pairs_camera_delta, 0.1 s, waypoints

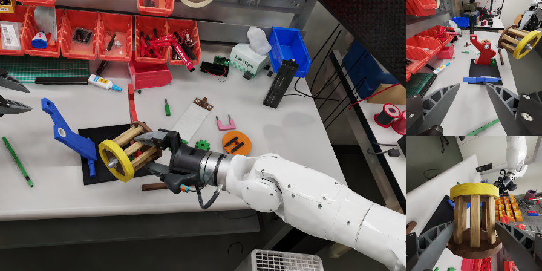R -135 34 793, -91 -18 36, -9 -78 -62, 70. L -418 -82 807, 63 24 74, 32 79 -53, 48. Camera 858, 18 -58 -79

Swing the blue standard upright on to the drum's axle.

R: position x=+1 y=+0 z=+1 rotation rx=-0.2 ry=+0.1 rz=+0.1 grip=-41 | L: position x=+1 y=-1 z=+6 rotation rx=-0.1 ry=-0.1 rz=+0.4 grip=+1
